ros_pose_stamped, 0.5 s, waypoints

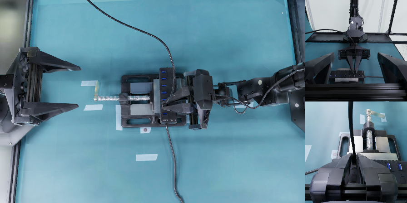R 2 -18 85, -5 91 -41, 100 5 0, 7. L -1 177 296, 0 -100 -4, -100 0 2, 70. Camera -149 -3 799, 22 4 -98, -1 -100 -4
right_pose: {position: {x: 0.0015, y: -0.0182, z: 0.0846}, orientation: {x: -0.580, y: -0.608, z: -0.373, w: 0.394}}
right_gripper: {position: 0.0069}
left_pose: {position: {x: -0.0015, y: 0.1772, z: 0.2961}, orientation: {x: 0.515, y: -0.503, z: 0.486, w: 0.495}}
left_gripper: {position: 0.0704}

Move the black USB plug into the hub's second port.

right_pose: {position: {x: 0.0015, y: -0.0202, z: 0.0813}, orientation: {x: -0.584, y: -0.607, z: -0.373, w: 0.389}}
right_gripper: {position: 0.0000}
left_pose: {position: {x: -0.0015, y: 0.1772, z: 0.2963}, orientation: {x: 0.514, y: -0.503, z: 0.487, w: 0.495}}
